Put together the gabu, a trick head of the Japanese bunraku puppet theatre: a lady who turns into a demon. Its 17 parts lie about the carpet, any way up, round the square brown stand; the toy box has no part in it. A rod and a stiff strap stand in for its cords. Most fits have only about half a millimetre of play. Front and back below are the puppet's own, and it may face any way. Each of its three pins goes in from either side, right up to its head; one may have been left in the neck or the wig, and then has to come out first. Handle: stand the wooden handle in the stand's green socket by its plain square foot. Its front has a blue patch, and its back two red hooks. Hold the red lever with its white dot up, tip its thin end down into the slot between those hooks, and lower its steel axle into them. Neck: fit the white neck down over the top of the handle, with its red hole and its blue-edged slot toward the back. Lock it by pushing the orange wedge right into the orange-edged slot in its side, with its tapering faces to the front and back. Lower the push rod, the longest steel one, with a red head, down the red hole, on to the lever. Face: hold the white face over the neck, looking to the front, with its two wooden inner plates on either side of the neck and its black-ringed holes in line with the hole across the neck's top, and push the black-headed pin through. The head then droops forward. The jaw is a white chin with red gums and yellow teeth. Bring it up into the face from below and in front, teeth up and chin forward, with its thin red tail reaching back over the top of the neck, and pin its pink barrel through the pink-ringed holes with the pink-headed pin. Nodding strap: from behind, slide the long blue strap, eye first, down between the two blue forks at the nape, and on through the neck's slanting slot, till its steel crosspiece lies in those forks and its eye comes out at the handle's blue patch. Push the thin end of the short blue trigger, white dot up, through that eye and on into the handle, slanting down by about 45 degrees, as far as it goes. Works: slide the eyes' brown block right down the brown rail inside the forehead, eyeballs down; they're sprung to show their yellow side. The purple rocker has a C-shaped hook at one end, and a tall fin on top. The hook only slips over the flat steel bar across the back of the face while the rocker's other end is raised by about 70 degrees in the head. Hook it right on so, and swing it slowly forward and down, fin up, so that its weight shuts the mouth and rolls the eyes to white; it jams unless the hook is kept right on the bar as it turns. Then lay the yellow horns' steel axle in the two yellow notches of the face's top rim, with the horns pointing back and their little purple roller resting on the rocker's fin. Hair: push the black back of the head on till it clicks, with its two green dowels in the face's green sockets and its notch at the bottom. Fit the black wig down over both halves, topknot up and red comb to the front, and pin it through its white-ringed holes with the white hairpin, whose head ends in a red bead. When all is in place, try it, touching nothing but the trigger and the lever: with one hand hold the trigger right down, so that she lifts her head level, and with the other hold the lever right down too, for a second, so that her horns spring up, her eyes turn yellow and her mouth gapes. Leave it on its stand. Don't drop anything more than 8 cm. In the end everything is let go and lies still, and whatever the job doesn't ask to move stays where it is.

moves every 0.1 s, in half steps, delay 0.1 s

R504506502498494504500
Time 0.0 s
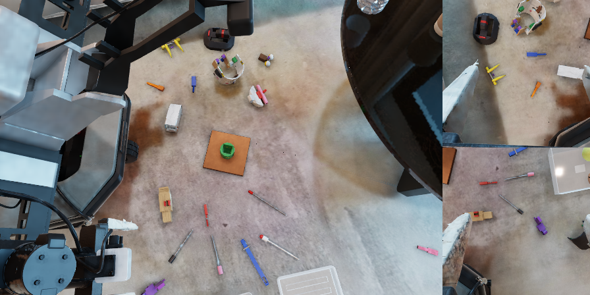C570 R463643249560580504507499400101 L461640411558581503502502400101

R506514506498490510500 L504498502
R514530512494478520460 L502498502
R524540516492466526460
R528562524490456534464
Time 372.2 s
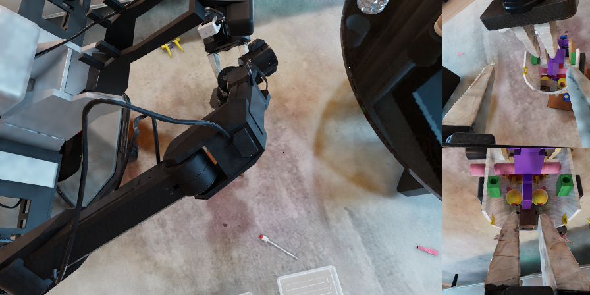C570 R510679340506598518403501526016 L508662356521538410411546499069

L486554536526484522500
L481578550536478530500
L467596564542474536500
L459606576548470539500
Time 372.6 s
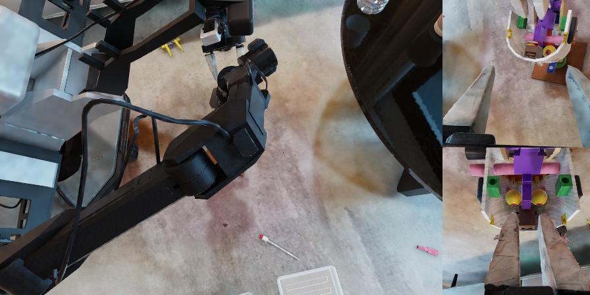C570 R509679340505598518403501526016 L506677366525562426405531494069

L453606585550470541500
L451602587550470539500
L445598589552470539500
L439594589552472537500
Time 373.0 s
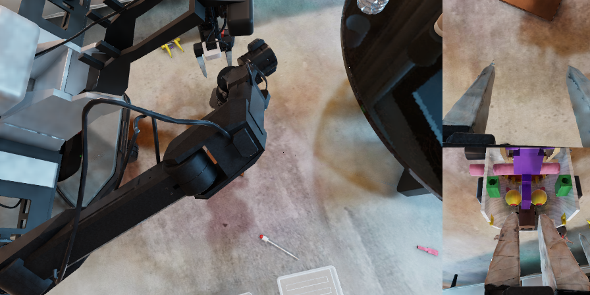C570 R509679340505598518403501525016 L495698384515591460403507478069

L437586593554474535500
L433582595554474535500
L429574597556476533500
L423570599560478533500
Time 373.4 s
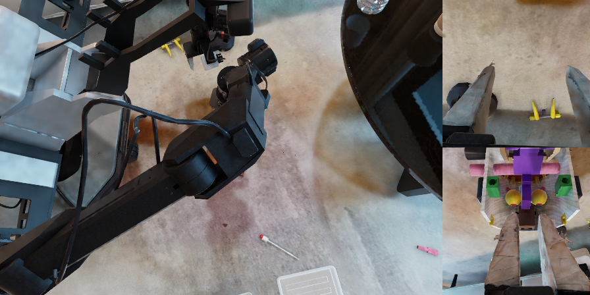C570 R509679340505598518403501525016 L482714404496600502408497460069

L419562597560482531500
L417556597560484529500
L419552589556490525500
L425550581548494521500
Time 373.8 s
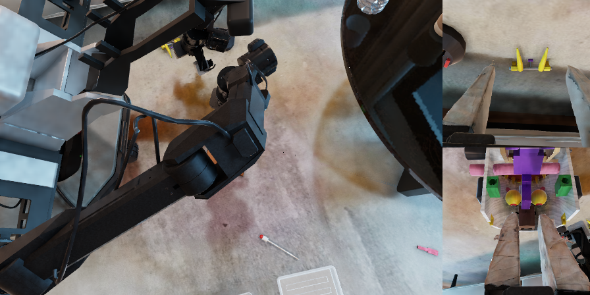C570 R509679340505598518403501525016 L466725424474587542414500448069

L449550557524496514500
L468550538506500506500
L486534524
L494524514
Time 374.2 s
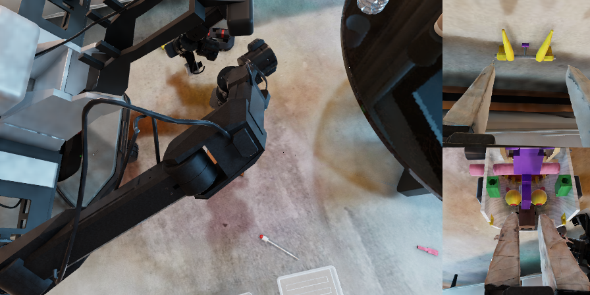C570 R509679340505598518403501525016 L458734433468579552415500447069

L498514508
L502510506
L502504504
hold
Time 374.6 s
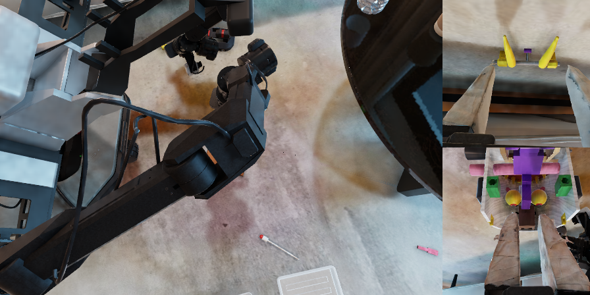C570 R509679340505598518403501525016 L458735434468580552415501447069

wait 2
L498506504494500498500
L492510510488500494500
L484520522488500492500
L476528526488500494500
